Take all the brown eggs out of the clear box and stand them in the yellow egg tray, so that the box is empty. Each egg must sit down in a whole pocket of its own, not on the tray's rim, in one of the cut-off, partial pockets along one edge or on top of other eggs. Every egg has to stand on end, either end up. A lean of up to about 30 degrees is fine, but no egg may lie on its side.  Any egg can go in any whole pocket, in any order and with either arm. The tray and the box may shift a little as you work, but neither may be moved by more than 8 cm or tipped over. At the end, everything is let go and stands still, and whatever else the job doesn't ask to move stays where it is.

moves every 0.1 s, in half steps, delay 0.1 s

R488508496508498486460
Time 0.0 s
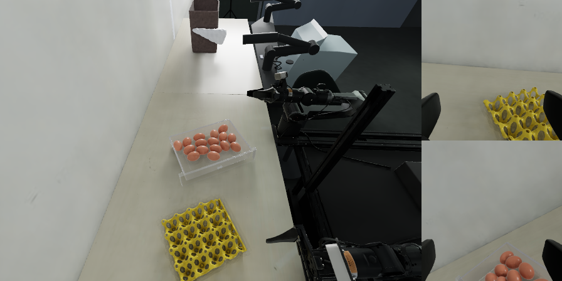C548 R540617420400494499496554584099 L533627270401512497496494600099

R476516494514498472460
R468520492524496464472
R468514492530494464492
R468514492534492466500
R468514492536490466500
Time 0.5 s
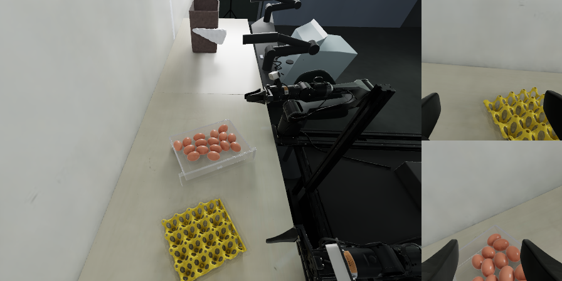C548 R535623418402520497506542591056 L533627270401512497496494600099

R470516490536488466500
R470516490536486466500
R470516492536484466500
R468516492536484468500
R468516494536482470500
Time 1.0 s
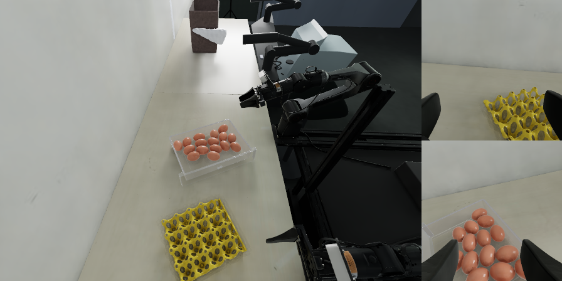C548 R530627417409542495505521598056 L533627270401512497496494600099

R470516494536480470500
R470518494536478470500
R470518492534478470500
R470518490532476472500
R472518492532476472500
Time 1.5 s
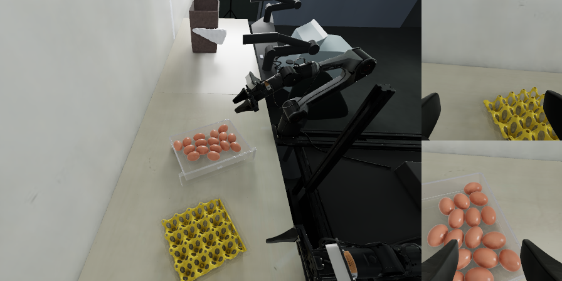C548 R524632415421562495493499600056 L533627270401512497496494600099

R472518494534474472500
R472518494534474472500
R472518494534472472500
R472518496534472474500
R474518496532470474500
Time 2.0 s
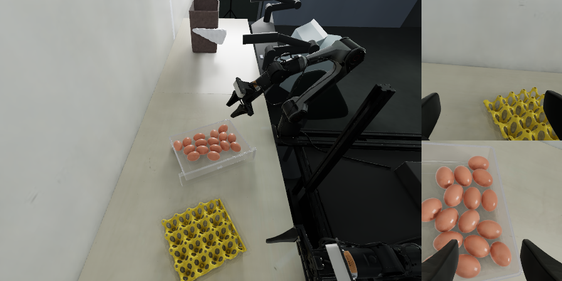C548 R519637414438578498471479593056 L533627270401512497496494600099

R474518496532470474500
R474520496530468474500
R474518496530468474500
R474518496530466474500
R474518496530466474500
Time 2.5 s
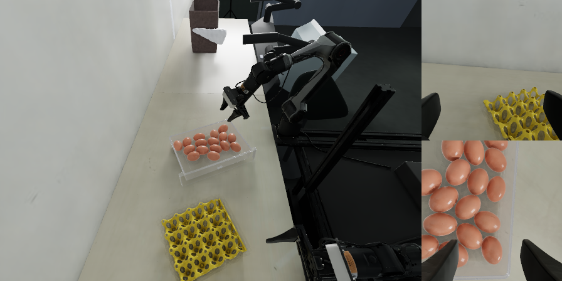C548 R515641413452588502450471581056 L533627270401512497496494600099

R476516496528466474500
R476516496528466474500
R476516496528466474500
R476516498528466474500
R476516498526464474500
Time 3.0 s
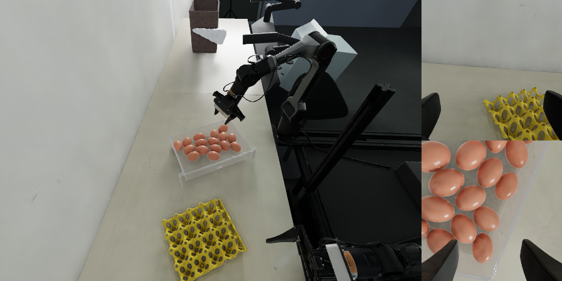C548 R510645412468594510428469562056 L533627270401512497496494600099

R478516498526464474500
R478516498524464472500
R478516498524464472500
R478514498524464472500
R480514500522466474500
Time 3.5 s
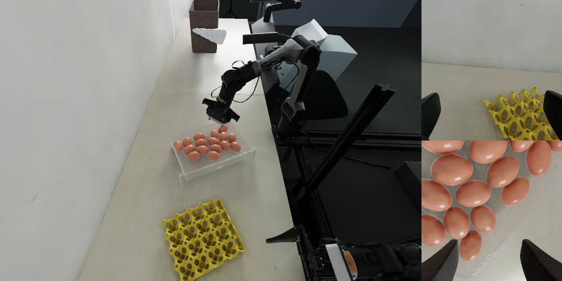C548 R505649411483597519409477535056 L533627270401512496496494600099

R486510502518476480500
R488508502514482486500
R486506500510484488500
R484506500510484488500
R484508498510484488500
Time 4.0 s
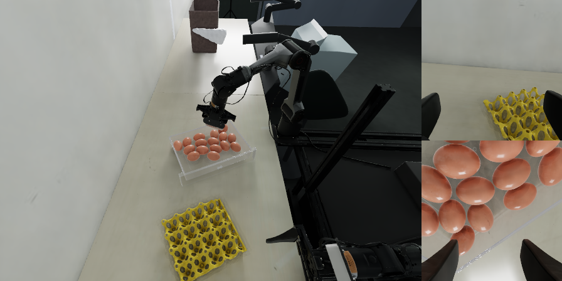C548 R502651410490596524404484522056 L533627270401512496496494600099

R484508498510486486500
R488506500508488490500
R494502502506492494500
R496500504504496496500
R496498502
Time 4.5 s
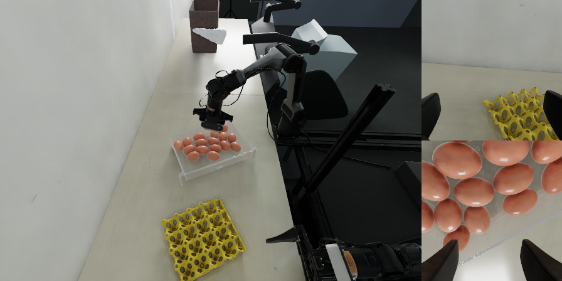C548 R501652410493596526402488516056 L533627270401512496496494600099

R496498502
hold
hold
hold
hold
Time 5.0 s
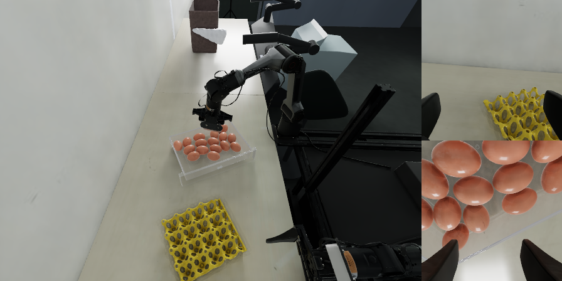C548 R500652410493596527402489516056 L533627270401512496496494600099

hold
hold
R504518512500496496493
R508536522498492490493
R510554528496484486500
R510566528492480484500
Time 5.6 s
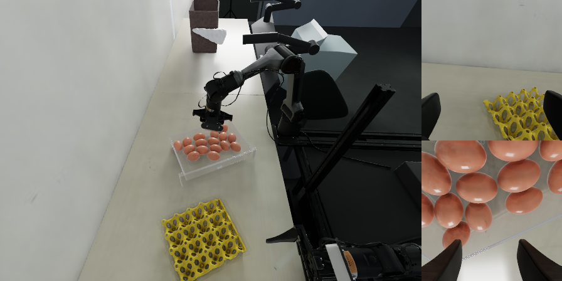C548 R502656414498596528401495509050 L533627270401512496496494600099

R508570520488478486500
R508572514486476488500
R506568510486476490500
R506562508486478490500
R504552506490486492500
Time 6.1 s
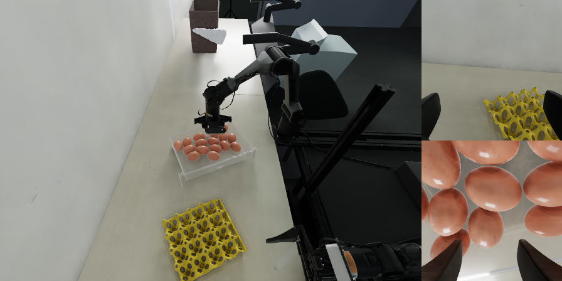C548 R503669417503598521400505492050 L533627270401512496496494600099

R504546504492492492500
R504538502494496494500
R506532502496500494500
R504526502
R504524502496504496500
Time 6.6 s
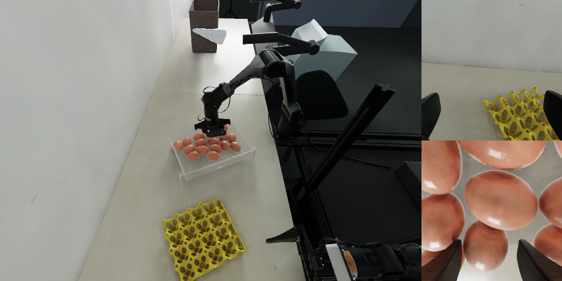C548 R503675418507598520401510488050 L533627270401512496496494600099

R502516500496504498484
R502512498496502500484
R500506498496502502493
R500504498496502502493
R500488496498504508493
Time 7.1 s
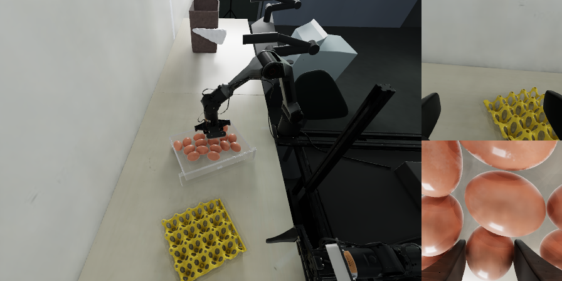C548 R504676418508598520401511487042 L533627270401512496496494600099

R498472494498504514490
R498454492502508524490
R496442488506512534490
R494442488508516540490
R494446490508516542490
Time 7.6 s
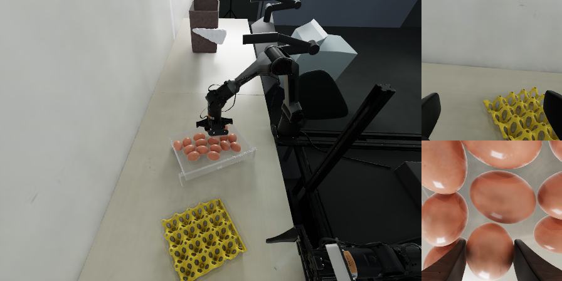C548 R504669417496597523400497492042 L533627270401512496496494600099

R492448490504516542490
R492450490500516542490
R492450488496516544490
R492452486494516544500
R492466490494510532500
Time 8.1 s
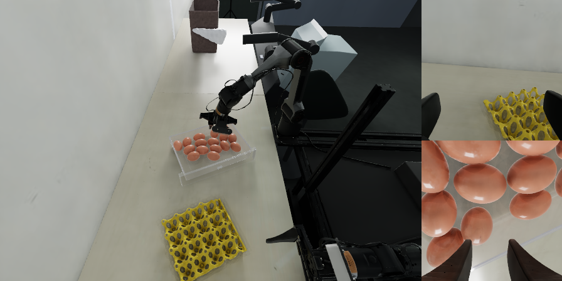C548 R504660415472592526404470502032 L533627270401512496496494600099

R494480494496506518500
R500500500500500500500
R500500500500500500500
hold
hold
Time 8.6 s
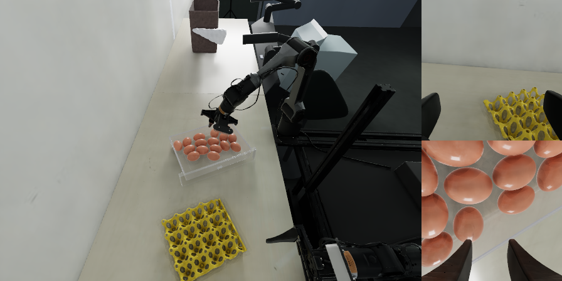C548 R503658414467591526406465504032 L533627270401512496496494600099

R498518508500506488518
R498536516502510474518
R500548520500512462509
R508552520498514456500
R510552518494512454500
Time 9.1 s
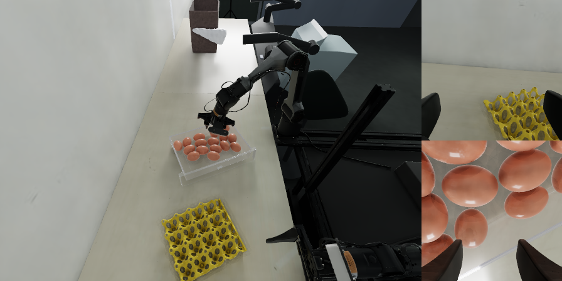C548 R502665417484595528402481508049 L533627270401512496496494600099

R512554516490512454500
R512550512492510462500
R512546510492508470500
R510536506496506480500
R508526506498504486500
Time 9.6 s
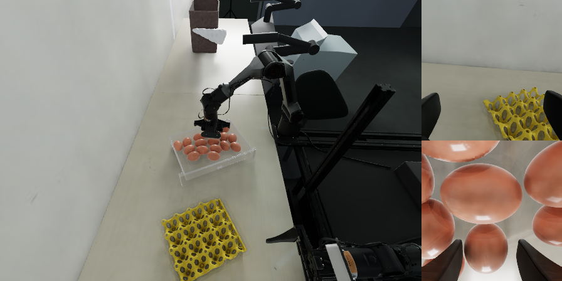C548 R503676420510596524401507514049 L533627270401512496496494600099

R506514502498502492485
R504506502498502496485
R502500502500502498492
R502498502500502498493
R502482498500502506493
